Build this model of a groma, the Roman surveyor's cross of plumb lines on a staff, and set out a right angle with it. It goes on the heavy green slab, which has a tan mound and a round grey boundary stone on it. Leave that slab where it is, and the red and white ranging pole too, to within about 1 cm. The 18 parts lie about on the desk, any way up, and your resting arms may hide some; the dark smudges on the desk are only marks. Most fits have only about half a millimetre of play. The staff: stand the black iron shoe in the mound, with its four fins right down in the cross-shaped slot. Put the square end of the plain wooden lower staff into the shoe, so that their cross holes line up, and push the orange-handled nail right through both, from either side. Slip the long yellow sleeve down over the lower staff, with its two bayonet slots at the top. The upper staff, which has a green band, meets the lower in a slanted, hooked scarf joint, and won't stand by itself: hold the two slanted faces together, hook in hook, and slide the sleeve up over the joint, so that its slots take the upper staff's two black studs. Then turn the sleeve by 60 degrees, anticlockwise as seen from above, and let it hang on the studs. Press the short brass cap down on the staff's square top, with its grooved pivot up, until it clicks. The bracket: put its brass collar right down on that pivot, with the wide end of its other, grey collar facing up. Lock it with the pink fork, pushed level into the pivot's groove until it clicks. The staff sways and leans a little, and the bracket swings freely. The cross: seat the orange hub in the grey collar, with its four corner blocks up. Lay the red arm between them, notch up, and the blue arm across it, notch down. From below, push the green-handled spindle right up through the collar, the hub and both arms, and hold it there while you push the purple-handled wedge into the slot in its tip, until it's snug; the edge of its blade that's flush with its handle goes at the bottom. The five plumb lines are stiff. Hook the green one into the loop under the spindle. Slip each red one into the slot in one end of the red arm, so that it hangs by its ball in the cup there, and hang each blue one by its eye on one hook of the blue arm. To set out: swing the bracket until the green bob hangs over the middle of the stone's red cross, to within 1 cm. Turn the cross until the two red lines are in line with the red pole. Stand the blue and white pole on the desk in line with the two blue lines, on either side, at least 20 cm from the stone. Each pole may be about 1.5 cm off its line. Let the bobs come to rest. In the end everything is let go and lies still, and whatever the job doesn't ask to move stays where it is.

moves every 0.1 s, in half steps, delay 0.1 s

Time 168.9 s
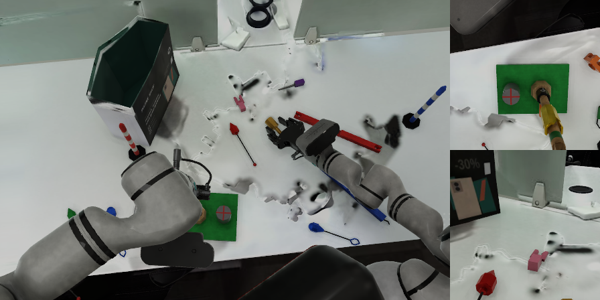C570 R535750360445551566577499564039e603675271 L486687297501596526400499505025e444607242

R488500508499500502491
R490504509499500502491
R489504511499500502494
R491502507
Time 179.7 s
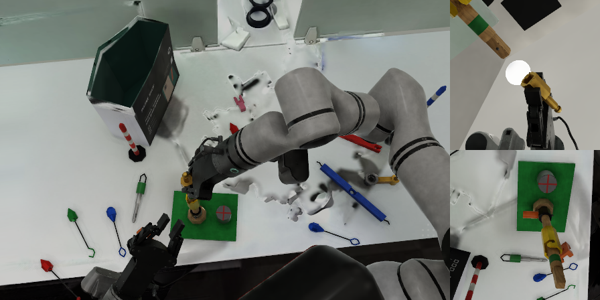C570 R486680299450586499502500400022e562643317 L482666279553459574426435518025e437659184

R501492503500466500490
R501492503497466501490
R499490502497464501490
R499490502500464500490
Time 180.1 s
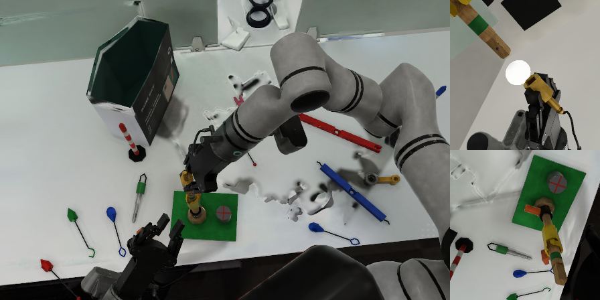C570 R486679299452586484533500406022e565640319 L482666279553459574426435518025e437659184

R499490502500464500490
R499492502500464500490
R500492500500466500490
R501500498498476499490
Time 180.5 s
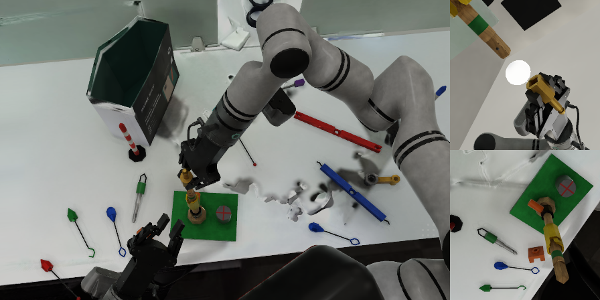C570 R485677299458586471558501419022e562637319 L482666279553459574426435518025e437659184

R502508501499488497490
R503514499501492498490
R501514498500490500490
R501510498498492499490
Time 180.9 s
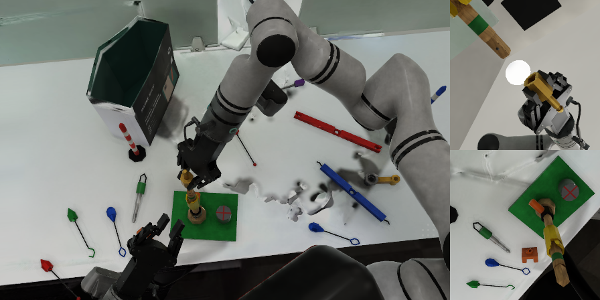C570 R486679299462587467567501425022e560636319 L482666279553459574426435518025e437659184

hold
hold
hold
hold
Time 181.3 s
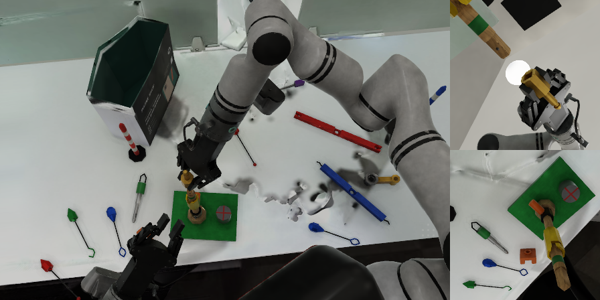C570 R486680299463586466568500427022e560636319 L482666279553459574426435518025e437659184

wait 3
R500508500
R498516499
R500518500
R499516502
R499514502
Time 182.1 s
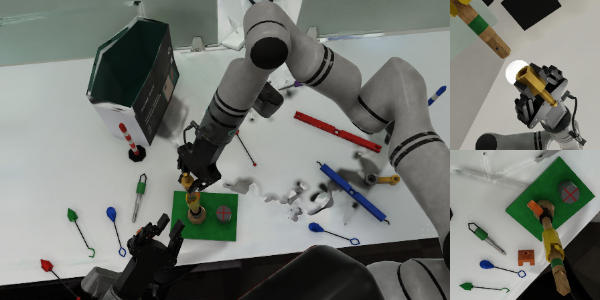C570 R486683299464586465569500427022e560637318 L482666279553459574426435518025e437659184

R497514501
R499514502
R500514500
R500516500
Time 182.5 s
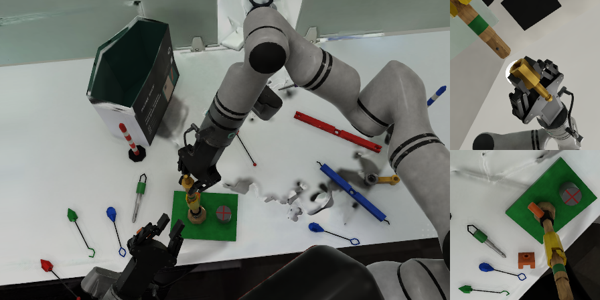C570 R486685299464586465569500427022e561639318 L482666279553459574426435518025e437659184

R497514501
R499514502
R499514502
R499512502
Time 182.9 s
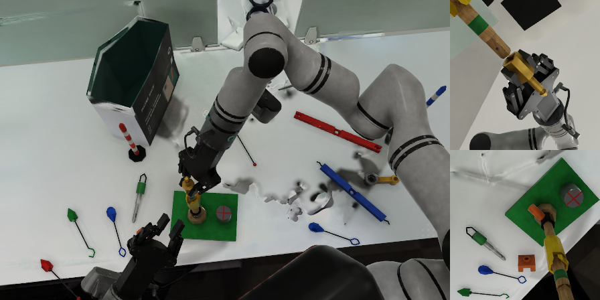C570 R486688299464586465569500427022e561641318 L482666279553459574426435518025e437659184

R497508501
R499506502
R499506502
R499504502
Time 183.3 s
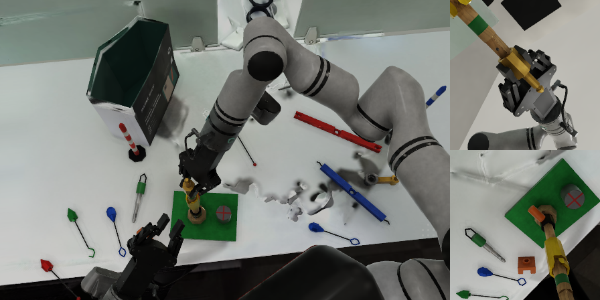C570 R485690299464586465569500427022e561642317 L482666279553459574426435518025e437659184

hold
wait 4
R500508500500502500504
R500516500
R501510498
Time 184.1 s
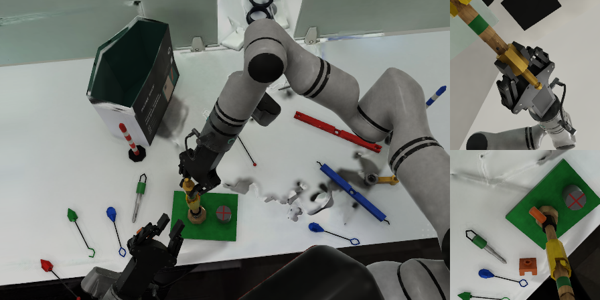C570 R485691299463586466568500427022e562643317 L482666279553459574426435518025e437659184

R500508500
R500512500
R500512500
R502514501
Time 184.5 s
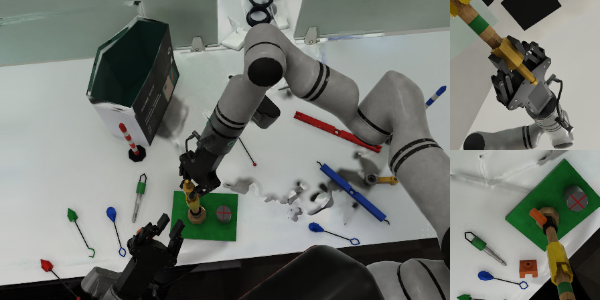C570 R485693299463586466568500427022e562644316 L482666279553459574426435518025e437659184

R500514500
R502514501
R502506501
hold
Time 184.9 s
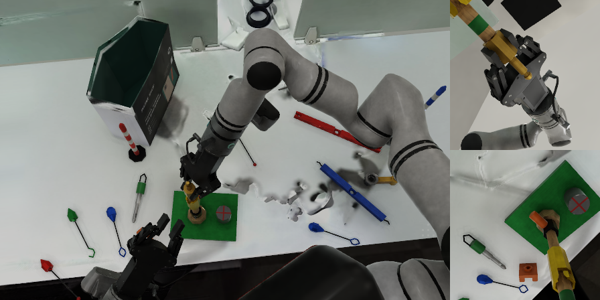C570 R485696299463586466568500427022e563645316 L482666279553459574426435518025e437659184

hold
hold
R500500500500500500516
R500500500502500501516
R500500500500500500511
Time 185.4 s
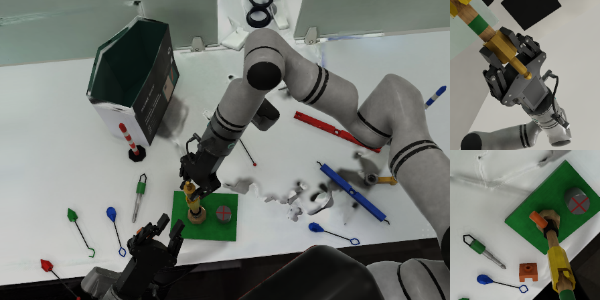C570 R485696299463586466568500427026e563645316 L482666279553459574426435518025e437659184

R500500500
hold
hold
hold
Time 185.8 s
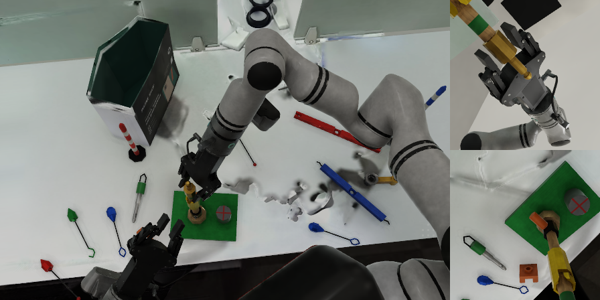C570 R485696299463586466568500426036e563645316 L482666279553459574426435518025e437659184

R509482505
R515466512
R518458520
R518456520
R536488518504506495491
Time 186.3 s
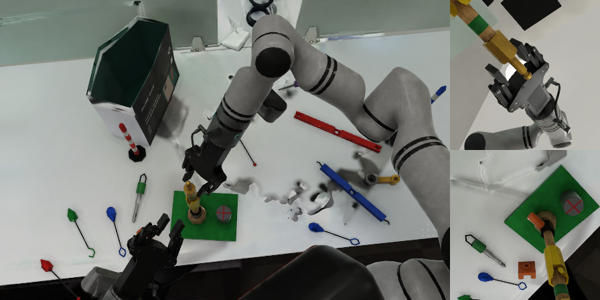C570 R488690301463586465568500427036e565643318 L482666279553459574426435518025e437659184

R556522517507512488491
R568540519506512485494
R544526514505508491500
R544526513506510489500
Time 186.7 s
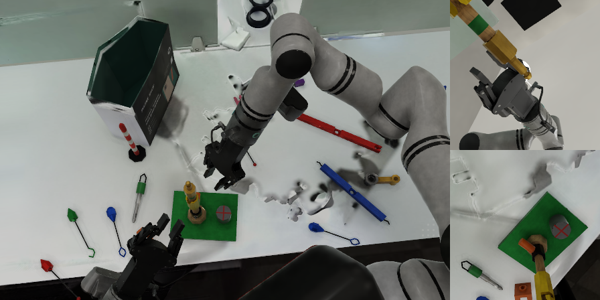C570 R498693304467590471563498422028e571643318 L482666279553459574426435518025e437659184

R555532512505512487500
R566538517506512485500
R544524513504508489500
R544524513504508489500
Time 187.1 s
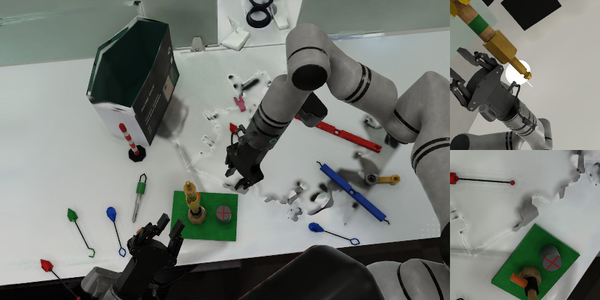C570 R507698306472593476557496418028e577645318 L482666279553459574426435518025e437659184

R556532515507512488500
R568538517506514485500
R545524511504508491500
R545524511504508489500
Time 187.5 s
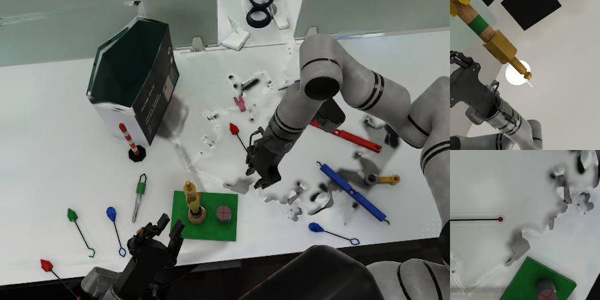C570 R519705309479596481550494413028e583648317 L482666279553459574426435518025e437659184

R557532513507512488500
R566538517508512486500
R547524511504508489500
R545524511504510489500
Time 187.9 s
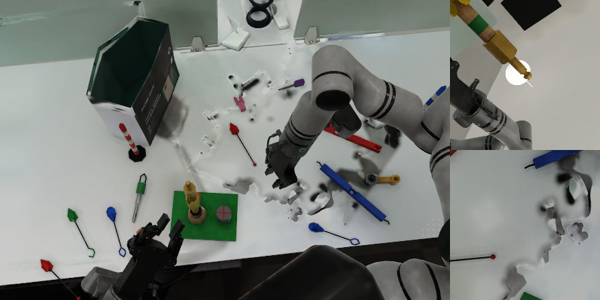C570 R529711311485598486543493410028e589649315 L482666279553459574426435518025e437659184

R556532515505512487500
R565536514506512485500
R543522510504508491500
R545524511504508491500
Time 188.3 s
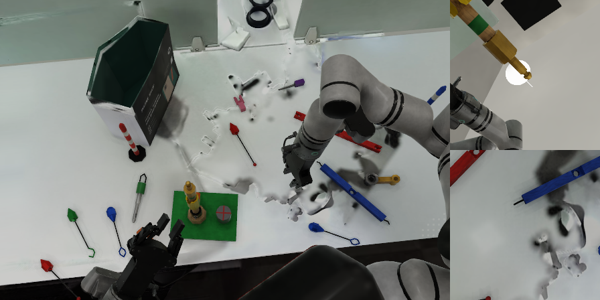C570 R539717313493599489535493407028e594651313 L482666279553459574426435518025e437659184

R558532516507512488500
R565536514506514483500
R541522509504508489500
R543522510504508491500
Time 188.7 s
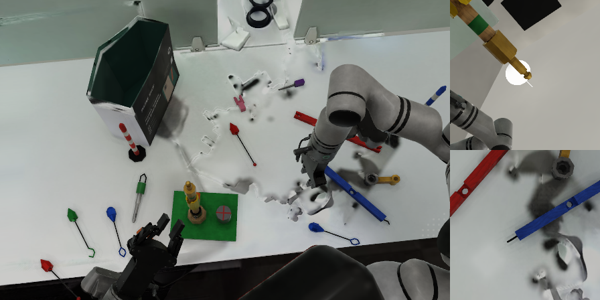C570 R550723315501600493528493404028e599652310 L482666279553459574426435518025e437659184

R557530513507512488500
R567536515506514485500
R543524510504508491500
R545524511504510491500
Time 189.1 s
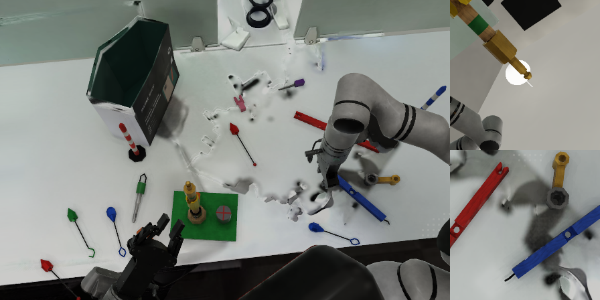C570 R560728318509600496520494402028e603653308 L482666279553459574426435518025e437659184

R555530512507512488500
R563532513506512485500
R543522510504508491500
R535518509503508493500
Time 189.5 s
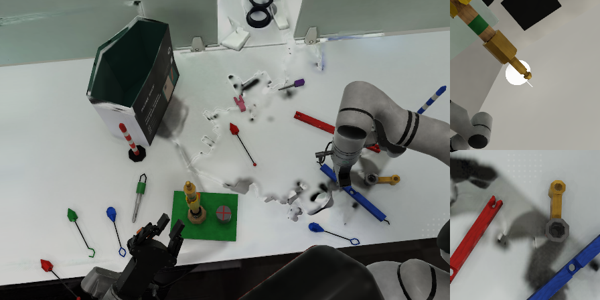C570 R571734320517599498513496401028e607654305 L482666279553459574426435518025e437659184

R536520507503508493500
R534518506505508493500
R526514505505506493500
R522512504502504494500
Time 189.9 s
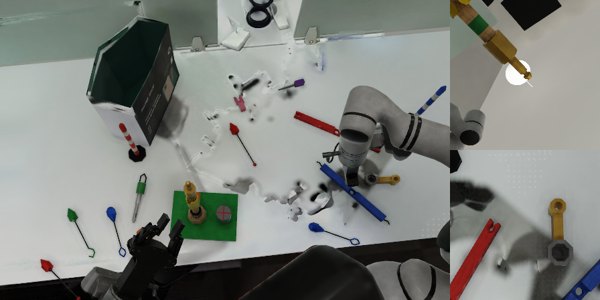C570 R577737321521598500508498400028e608654303 L482666279553459574426435518025e437659184

R516510502
R515508501501502496500
R516508504
R514508503501504496500
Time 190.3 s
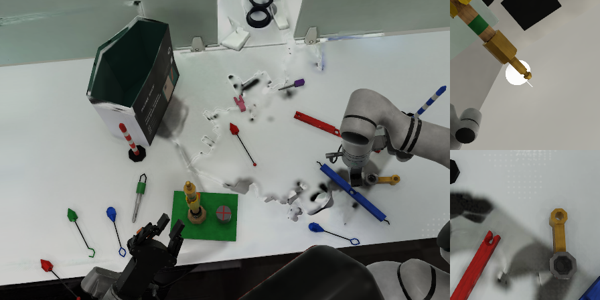C570 R580739322524597501506499400028e609654303 L482666279553459574426435518025e437659184

R515508501
R508504501
R506502500
hold
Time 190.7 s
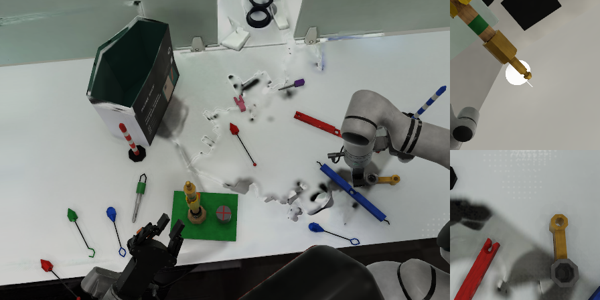C570 R582741322526597501504499400028e609655302 L482666279553459574426435518025e437659184

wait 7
R526488504
R554476505
R562474506
R557506502
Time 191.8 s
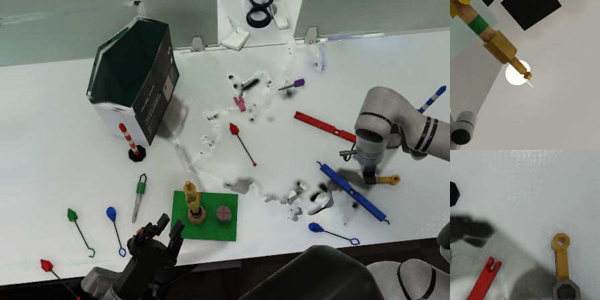C570 R590738323526597501505499400028e615652300 L482666279553459574426435518025e437659184

R551532500503502499500
R548538497
R529524498
R516524497
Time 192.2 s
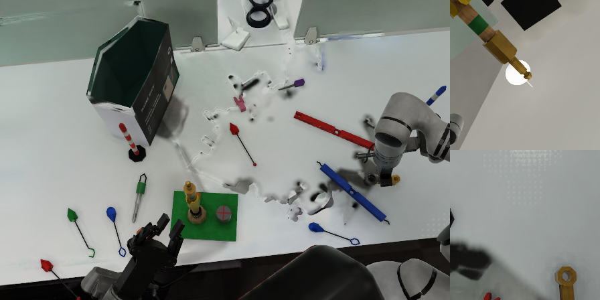C570 R599743323526596502504501400028e621650295 L482666279553459574426435518025e437659184

R511528500
R510528497
R505524498
R503520497
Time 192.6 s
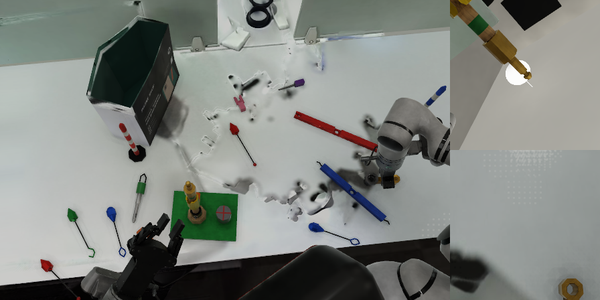C570 R602747324527596502504501400028e621651294 L482666279553459574426435518025e437659184

R503516497
R501512498
R501512498500500500492
R501514498500500500492
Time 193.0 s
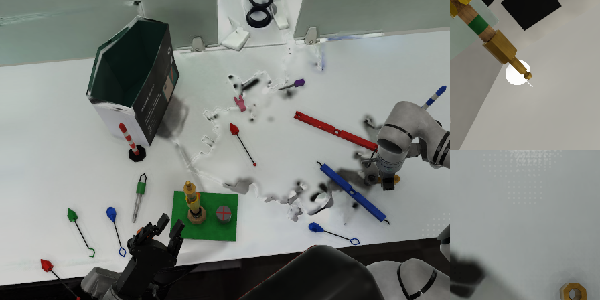C570 R603750323527596502504501400028e621652293 L482666279553459574426435518025e437659184

R501514498499500502495
R499510497499500502479
R499504497500502500479
R497502497500500500489
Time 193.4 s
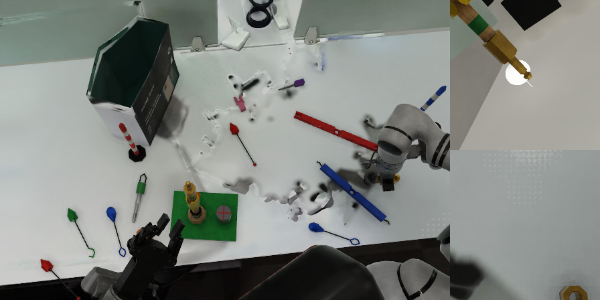C570 R604752324526596502504501400012e621653292 L482666279553459574426435518025e437659184

R497502497500500500489
R496502499500500500489
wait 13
R497462497
R497422497
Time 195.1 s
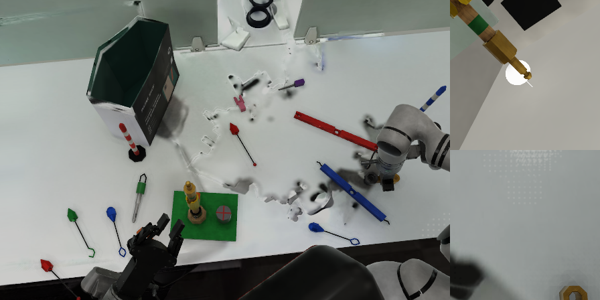C570 R603751323526596502504501400013e621652293 L482666279553459574426435518025e437659184

R487408499497486501490
R472414496492474503490
R457432494492468505490
R455446496494464504490
